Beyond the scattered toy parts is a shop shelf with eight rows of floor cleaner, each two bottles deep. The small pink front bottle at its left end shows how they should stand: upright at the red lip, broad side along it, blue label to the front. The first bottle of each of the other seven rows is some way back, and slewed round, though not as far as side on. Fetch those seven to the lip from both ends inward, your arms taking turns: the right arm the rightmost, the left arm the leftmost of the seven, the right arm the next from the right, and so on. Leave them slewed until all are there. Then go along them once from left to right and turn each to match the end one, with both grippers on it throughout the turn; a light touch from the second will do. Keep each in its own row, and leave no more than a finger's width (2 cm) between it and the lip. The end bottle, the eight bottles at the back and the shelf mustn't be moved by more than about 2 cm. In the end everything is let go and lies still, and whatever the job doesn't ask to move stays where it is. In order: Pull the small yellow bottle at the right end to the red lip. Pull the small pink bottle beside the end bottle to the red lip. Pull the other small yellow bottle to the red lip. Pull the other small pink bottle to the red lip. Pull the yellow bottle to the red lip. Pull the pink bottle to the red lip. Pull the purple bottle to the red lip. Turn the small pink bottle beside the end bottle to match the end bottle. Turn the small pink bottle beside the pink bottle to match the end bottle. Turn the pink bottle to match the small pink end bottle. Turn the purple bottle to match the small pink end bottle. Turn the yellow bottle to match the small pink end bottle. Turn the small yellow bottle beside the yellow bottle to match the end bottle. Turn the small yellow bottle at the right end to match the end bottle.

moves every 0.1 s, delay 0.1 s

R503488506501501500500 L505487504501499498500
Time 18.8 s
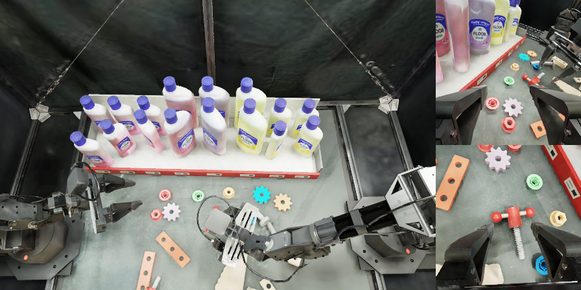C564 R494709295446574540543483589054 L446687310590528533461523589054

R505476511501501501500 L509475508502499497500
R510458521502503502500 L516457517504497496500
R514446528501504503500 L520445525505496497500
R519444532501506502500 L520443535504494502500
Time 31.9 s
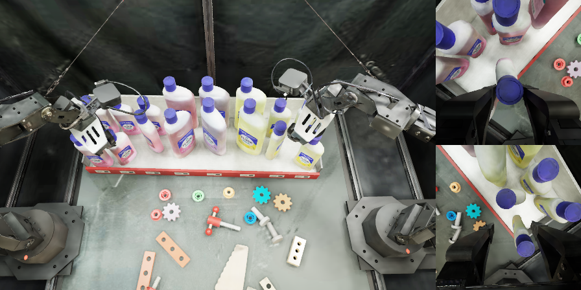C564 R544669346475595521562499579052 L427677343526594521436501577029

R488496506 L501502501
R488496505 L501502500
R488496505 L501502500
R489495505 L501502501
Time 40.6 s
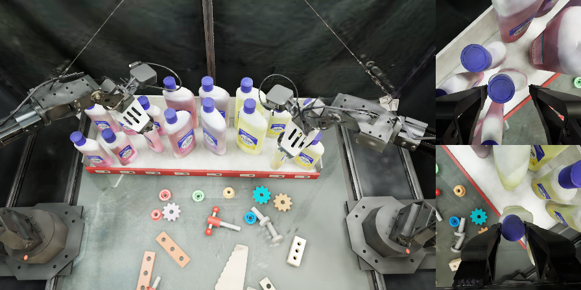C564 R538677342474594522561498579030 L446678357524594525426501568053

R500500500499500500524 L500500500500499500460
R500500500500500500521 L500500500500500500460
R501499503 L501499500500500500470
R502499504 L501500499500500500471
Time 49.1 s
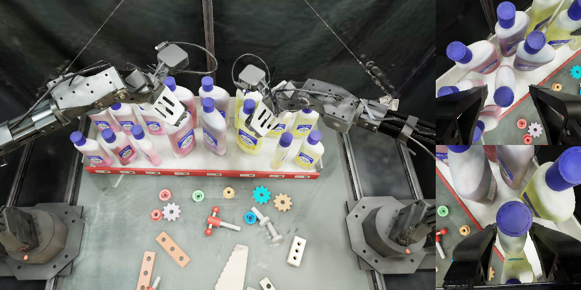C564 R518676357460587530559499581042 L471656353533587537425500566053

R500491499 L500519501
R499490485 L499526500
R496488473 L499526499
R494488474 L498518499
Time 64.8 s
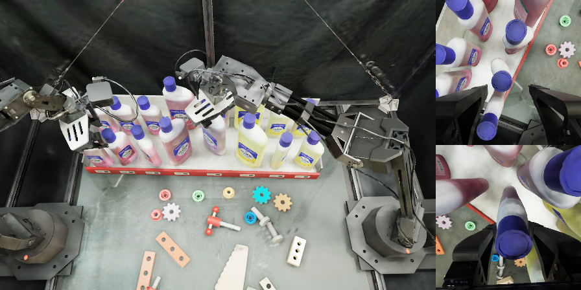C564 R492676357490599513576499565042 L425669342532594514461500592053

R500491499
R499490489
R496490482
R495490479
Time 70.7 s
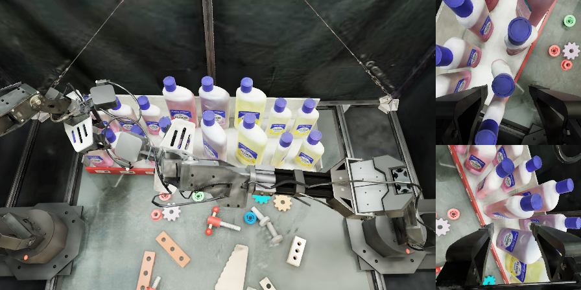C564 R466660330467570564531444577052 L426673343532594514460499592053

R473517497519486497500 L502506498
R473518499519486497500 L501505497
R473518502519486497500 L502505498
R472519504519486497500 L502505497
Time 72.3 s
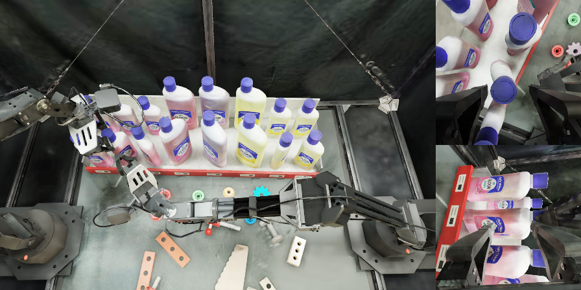C564 R430685331426519565492402519052 L426677343532594515459499591053

R492499508506497502500 L502503497
R494498508505498502500 L502503497
R494497509505498501500 L503503497
R494496508505498501500 L502502497
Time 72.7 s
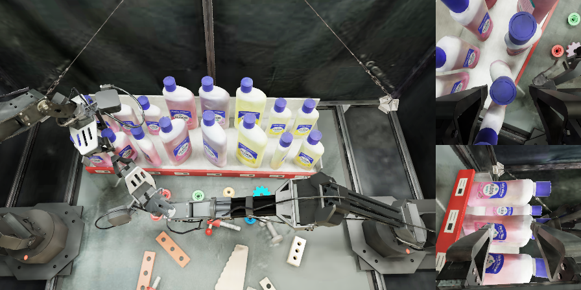C564 R427688332423515562491401512052 L426678343532594514460500592053

R494496509505498502500 L501502498
R496496508503499502500
R499494507
R500491507
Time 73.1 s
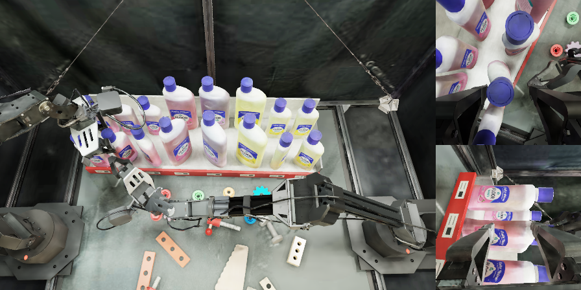C564 R425689332421513559490401508052 L427678342532594514460500592053

R501491506
R501492507
R501492507
R501493505
R501494505
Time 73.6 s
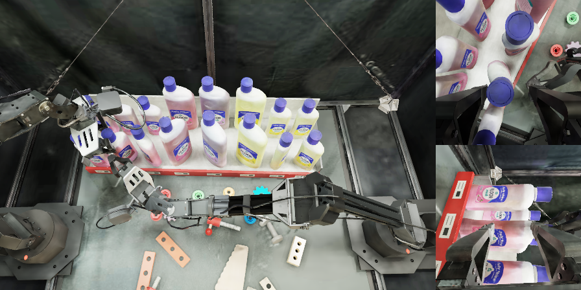C564 R425688333421512560491401507052 L427678342532594514460500592053

R501496502
R500497501
R500496500
R500497500
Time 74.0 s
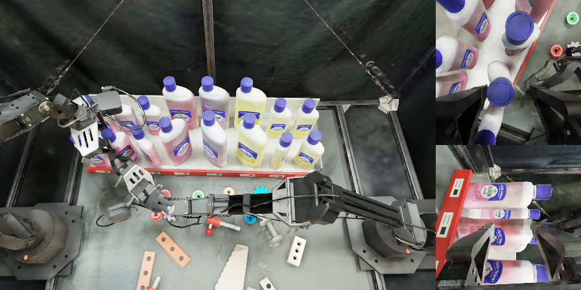C564 R425688334421512560491401507052 L427678343532594514460500592053

R500496500
R500497498
R500498500
hold
R500497501
R500498500
R500498499
R500497500
R500497499
R500497500
R500497499
R500497500
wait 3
R500499500501500500460 L500499500500500500460
R500498500501500500460 L500500500500500500460
R500501500500500500460 L500500500500500500460
R500503501500500500480 L500500500500500500471
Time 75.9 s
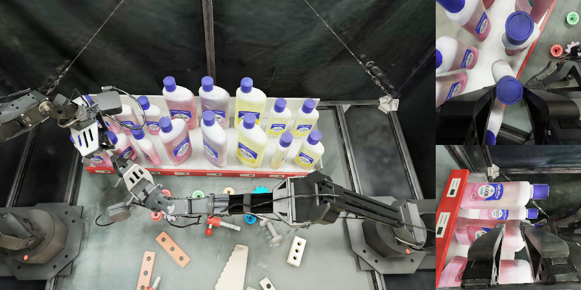C564 R425687334421511561492401507012 L427678342532594514460500592029

R500502500 L500500500500500500471
R500503500 L500499500500500500471
R500503500
R500503500
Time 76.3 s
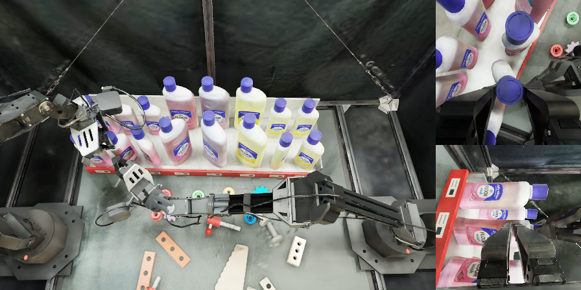C564 R425686334421510560492401507000 L427678342532594514460500592029

R501502514
R502499528
R502499531
R503499529
R502499521
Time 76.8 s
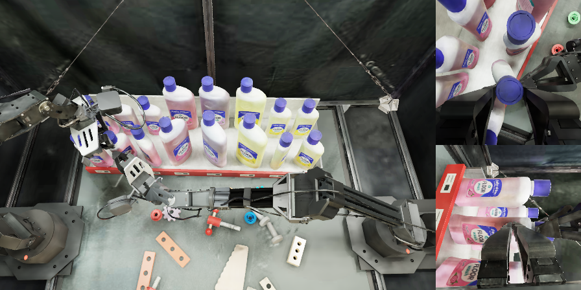C564 R425686338420511559491401507000 L426678343531594514460499592029

R504500520 L502499499
R504500520 L502500498499504499490
R503501521500503500500 L502500498499508499490
R502501520500503500500 L500500498499513499490
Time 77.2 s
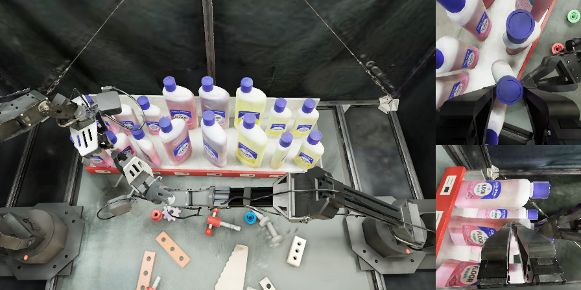C564 R424686338419511558492401507000 L426678343531594514463499593029

R501502520501504500500 L501500497499518499490
R501505520501504499500 L501500496498520499490
R501507520501503498500 L501500496498520499490
R501507520501503499500 L501500496498520499490
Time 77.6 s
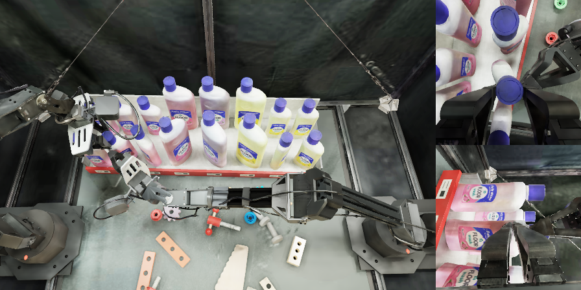C564 R423684337419510558493401508000 L426678343534594508482498598029

R501508521501503499500 L500500496498520500490
R501508521500504499500 L501500496498520500490
R502509522500504498500 L501499496498520500490
R502508522500504498500 L500500496498520500490
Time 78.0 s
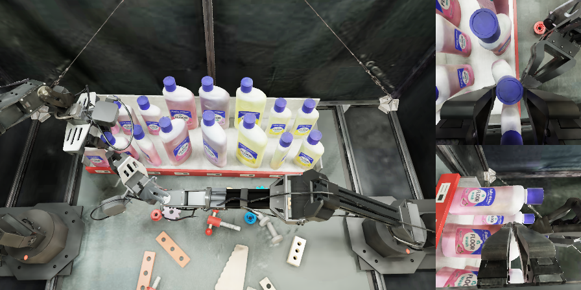C564 R421684337419510558493401507000 L425678342534594498512498599029

R502509523500504499500 L500500497498520499490
R503511524500503499500 L500500498498520500490
R503512524501503498500 L499500498498520500490
R504511524501503498500 L499500499498513500490
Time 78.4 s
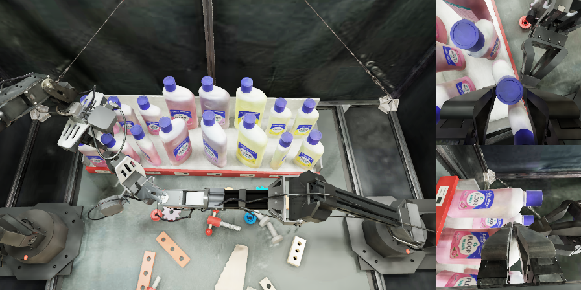C564 R420683337419510558493401508000 L425678341532594488537499593029

R505512524501504498500 L498500500498505500490
R506512518500504498500 L498500501
R506512512500504498500 L497500501
R506512508500503498500 L497500501
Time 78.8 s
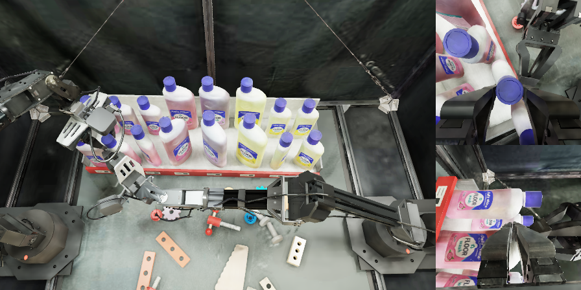C564 R419683337419510558493400507000 L426678341532594485545499589029

R505513506500503498500 L496500501
R505513504500503498500 L496500502
R504513501500502497500 L497500502
R504513500500502497500 L498500502
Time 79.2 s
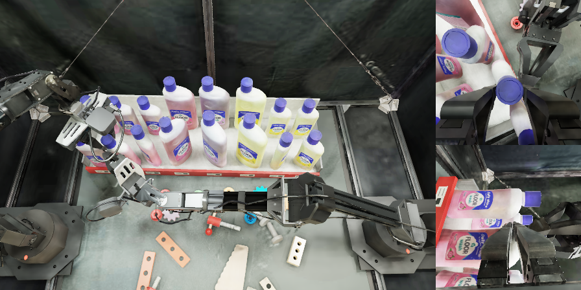C564 R420683336420509559494400507000 L425678340531594484545501589029

R502512497 L499500502
R502512497
R501511497
R501511499
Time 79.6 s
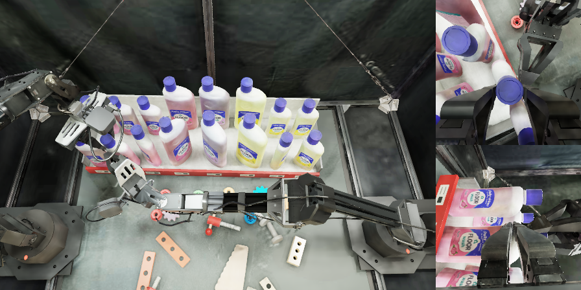C564 R421683336421510561494400507000 L425678341531594484545501589029

R501511499
R501511499
R501511499
R501511499
R501508500
R500507499
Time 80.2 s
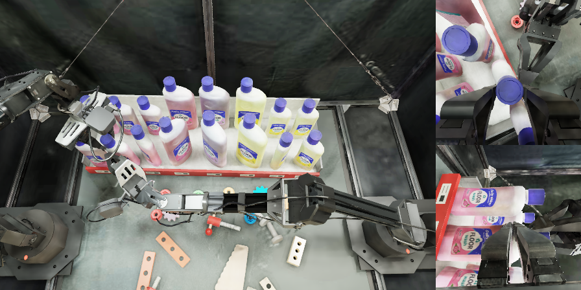C564 R421684336421510561493401507000 L425678341531594484545501589029

R500505499
R500505500
R500503500
hold
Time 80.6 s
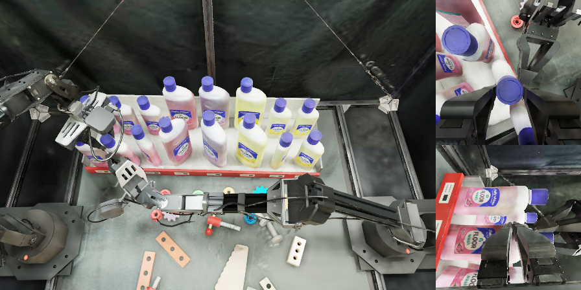C564 R421686336421511561492401507000 L425678341531594484545501589029

hold
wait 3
L500500500500500500525
L500500500500500500525
L500500500500500500521
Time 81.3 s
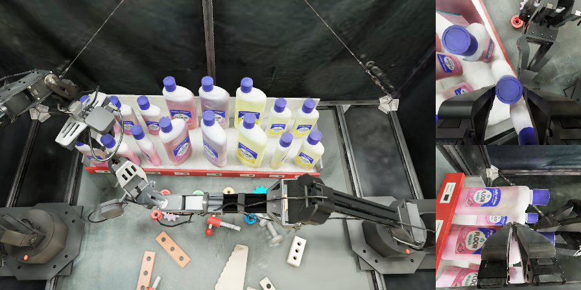C564 R421686336421511561491401507000 L425678341531594484545500589040

hold
hold
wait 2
R511500494500503500500 L499487501
R522501490500507500500 L496475502500499500500
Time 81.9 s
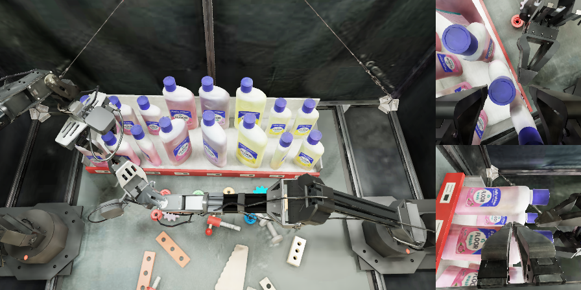C564 R422688336422512561491401507000 L425678341531594484545500589053

R528491488500509502500 L497474502
R527480487501508503500 L500479502
R527479489501508503500 L506486502501498500500
R529483493501509503500 L510491501500497500500
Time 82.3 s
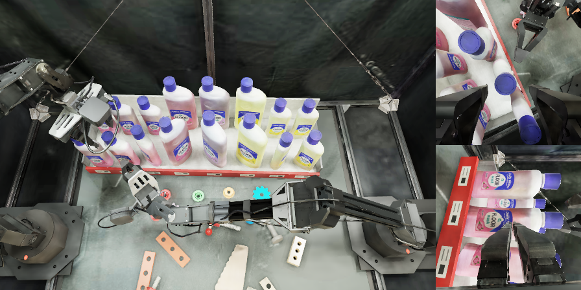C564 R430691334428513568490401508000 L425671342531594484544500590053

R523484497500507503500 L523496502500497500500
R517484499500505503500 L536499503500497500500
R513484501500504503500 L541500504500497500500
R508485500500503503500 L528500501
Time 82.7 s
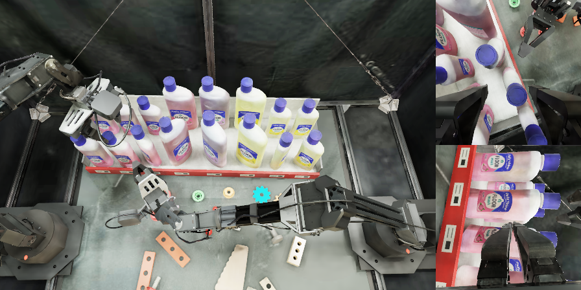C564 R439691333435513575491401509000 L432669344532594486539500592053

R510486500500503503500 L523503500
R512486501500504503500 L521507501500498500500
R510485500500503503500 L519507500
R508486499500502503500 L513509499
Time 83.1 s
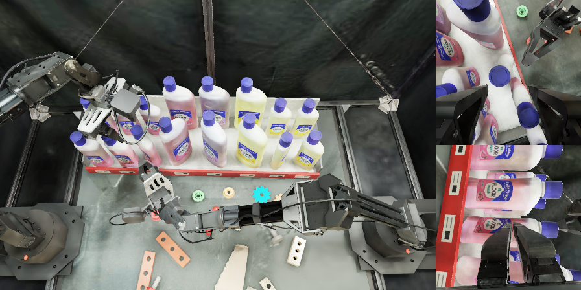C564 R443691335438512578491401509000 L440671345532594487536501593053

R507485499500502503500 L509511498
R506487499 L507512497
R504486498 L505513495
R503486498500501503500 L504513495
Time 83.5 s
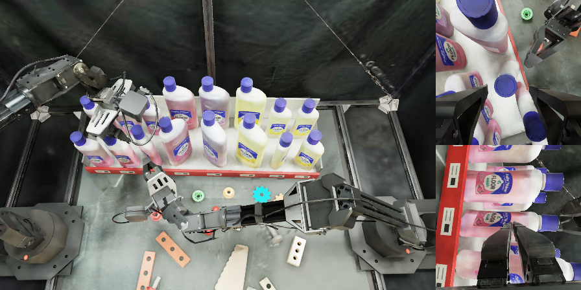C564 R445691335440512579491401509000 L443673346533594488536499593053

R503486498 L504512494
R503487498 L504512494
R503486498500501502500 L504511494
R502486498 L503509494
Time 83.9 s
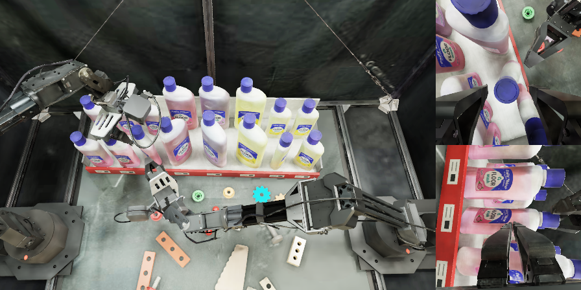C564 R446691336441513580492401509000 L444676346533594488536499593053

R501486498 L502506494
R500487497 L502503494
R500487497 L502503494
R499487497 L501503494
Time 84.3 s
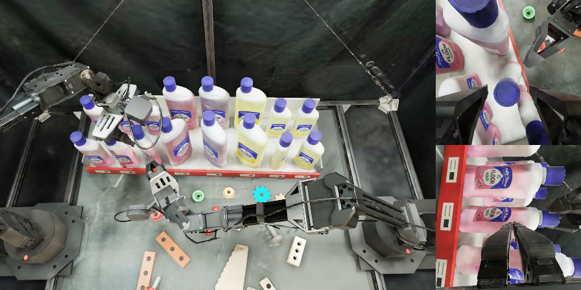C564 R447690336441513580492401510000 L444677346533594488536500593053

R499486498 L500503496
R499490497 L500501498
R499493497
R500497499
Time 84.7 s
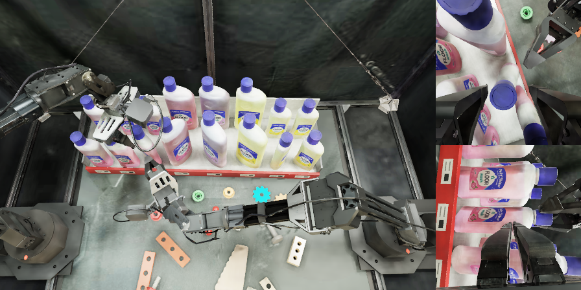C564 R447688335441512580493401510000 L445678345532594487536500593053

hold
hold
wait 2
L500500500500500500460
L500499500500500500460
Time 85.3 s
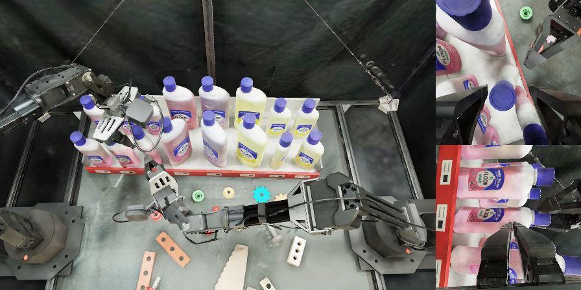C564 R447687335441511580494401509000 L445678345532594487536500593046

L500500500500500500460
L500500500500500500472
L500499500501500500472
L500499500501500500472
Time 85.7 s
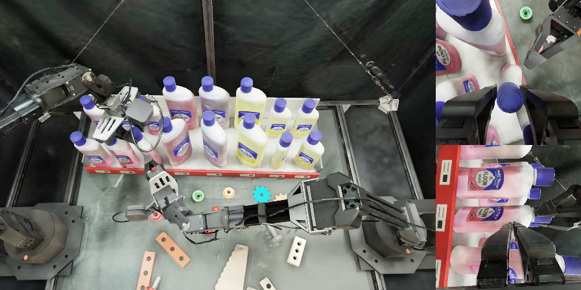C564 R447687335441511580494401509000 L445678345532594487536500593028

R500499509
R500498520
R501498524
R503499526
R503500519
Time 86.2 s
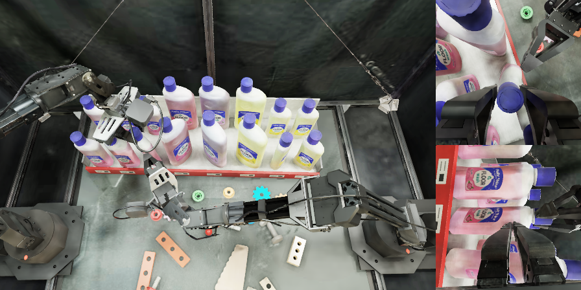C564 R446687337440511579493401509000 L445678345532594488536500593028

R504500519
R506500520500503501500 L500500499499496500490
R507500519500503501500 L500500498499493500490
R509500519500504501500 L500500497500488500490
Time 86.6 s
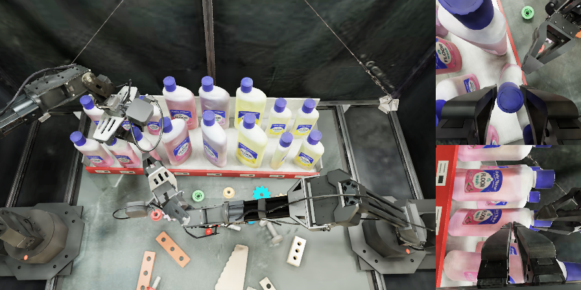C564 R445687337438511578493401509000 L445678345532594488535500594028

R511501518499504501500 L501500496500484500490
R511501517499504501500 L501500495500482500490
R511501516499503501500 L502500495500482499490
R510500516 L502500494500482500490
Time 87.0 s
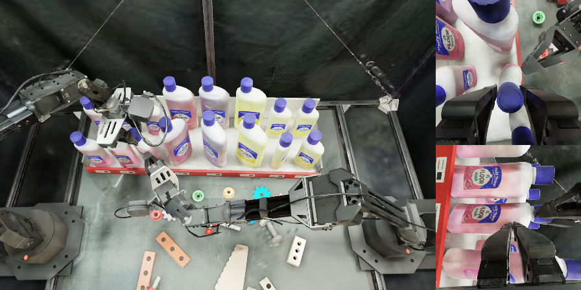C564 R447686338439511578493401509000 L444678344534594495512500599028

R510502516 L502500494500482500490
R510502516 L503500494501482500490
R510501517 L503500494501483499490
R509501517 L503501494500483500490
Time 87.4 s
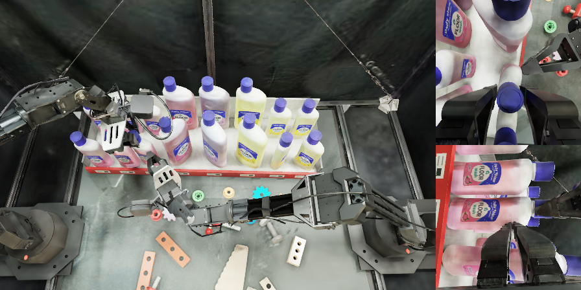C564 R448686338439511578494401509000 L444678343534594504487500599028

R509501518500503500500 L503500495500483500490
R508502517500503500500 L504499496500490500490
R507502516500503500500 L504500497501497500490
R506502510499503501500 L503500497
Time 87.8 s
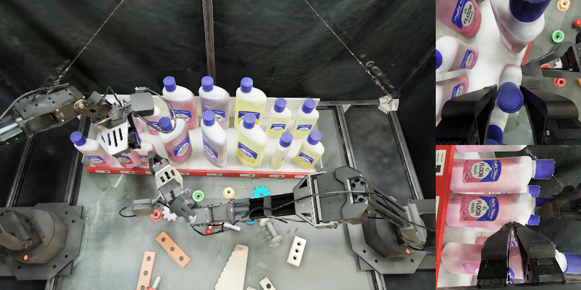C564 R449686338439511578493401508000 L444678342532594510469500595028

R505501505499503501500 L504500497
R505501501499503501500 L503500497
R504502498 L503500498
R502502496 L502500498
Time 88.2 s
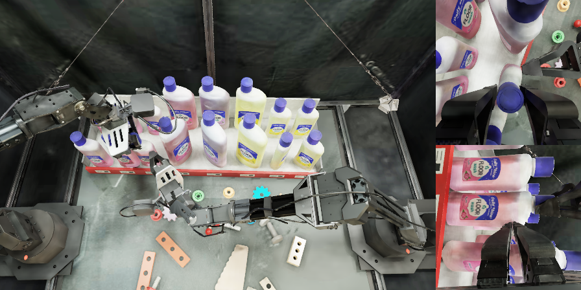C564 R450686338440511579494401508000 L445678342532594511469500595028

R502502496
R501502494
R500502492
R500503492 L500500502
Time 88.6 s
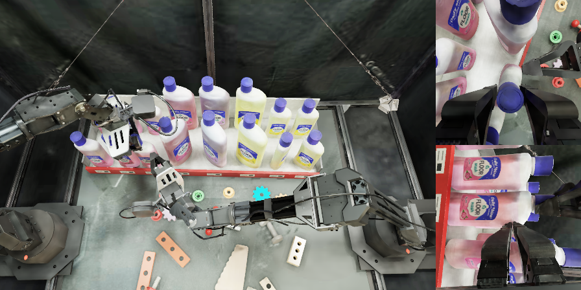C564 R451686337441511580494401509000 L445678341533594510470500595028

R500502494 L500500502
R499502496 L499500502
R500503498 L499500503
R500502499 L499500502
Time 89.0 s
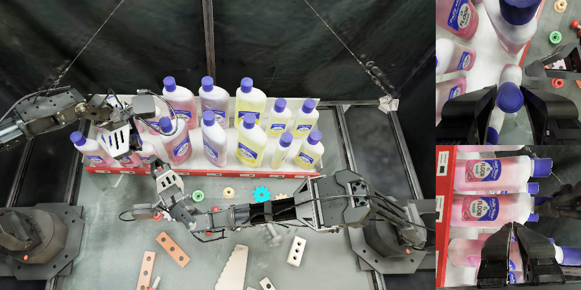C564 R451686336441511580495401509000 L445678341533594510470500595028

R500502499
R500503499
hold
R499502499
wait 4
L500500501500500500526
L500500501500500500526
L500500501500499500522
L500500500500500500505
hold
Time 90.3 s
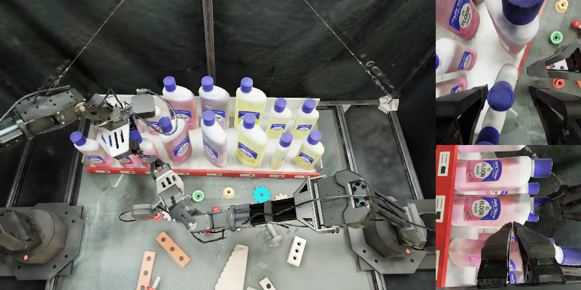C564 R451686335441511580494401509000 L445678341533594511470500595052

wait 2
R504501500 L498486499
R507502500 L495473499
R509501500 L494460498
R510497500 L494453499
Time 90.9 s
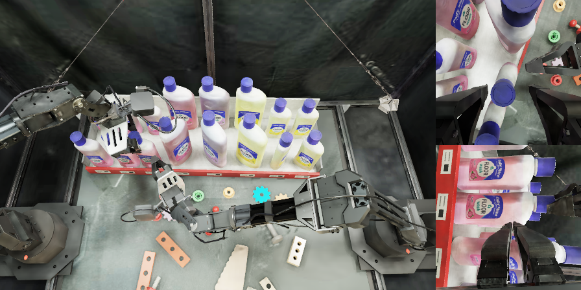C564 R451687335441511580494401509000 L445676341532594509471500596052

R509492500 L495458498
R510490501 L501466500500496499500
R511491502 L507473501501493499500
R512491501 L518481502501487499500
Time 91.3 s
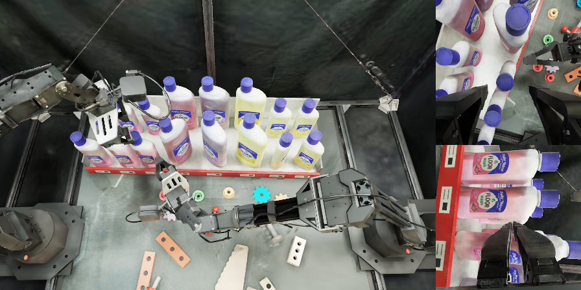C564 R454689335441512580493401509000 L444661341532594511467501594052

R513491501 L528488502500483499500
R512491501 L535493503500481500500
R511492501 L537494504501480500500
R511492501 L537495505502480500500
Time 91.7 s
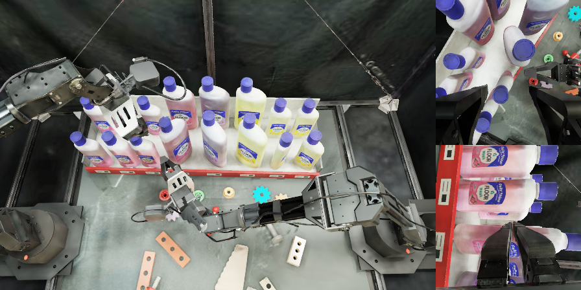C564 R458688335441512580493401509000 L453658343529594517445502584052

R511493501 L537495505502481500500
R510493501 L531500504501483500500
R511493502 L525503503501484500500
R511494501 L517514502502491500500
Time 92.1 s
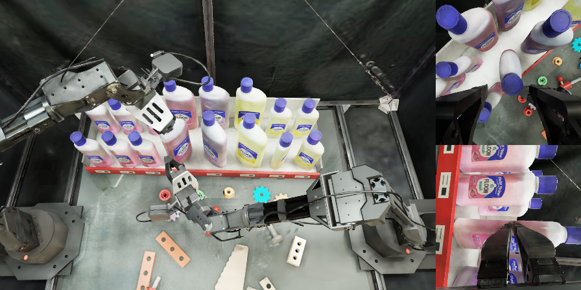C564 R460688336441512580493401509000 L464659346524594524426501567052

R511493502 L511523500502497500500
R508493502 L506519498
R507494502 L503520497
R506493502 L501519497
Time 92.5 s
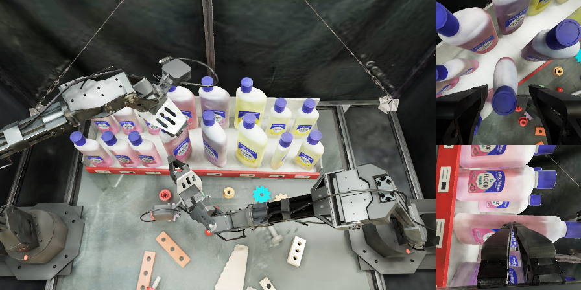C564 R463688336441511580493401509000 L468665347522594526422501563052

R506494502 L500520497
R505494502 L500517496
R505494502 L500514497
R504494502 L499511497
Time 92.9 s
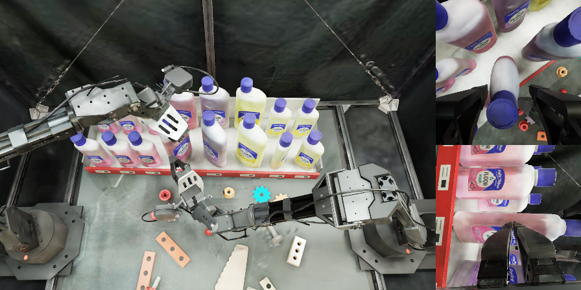C564 R463687336441511580493401509000 L468671347522594526422501563052

R505495502 L500509496
R505495502 L500509497
R505495502 L499509497
R505494502 L500509497
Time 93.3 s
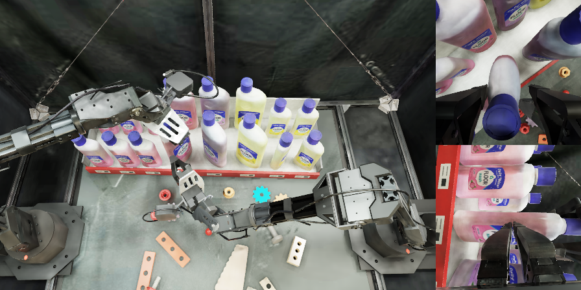C564 R464687336441511580493401509000 L468674347522594526422501563052

R504495502 L500505497
R503494502 L500503497
R503495502 L500501497
R503496502 L499501497
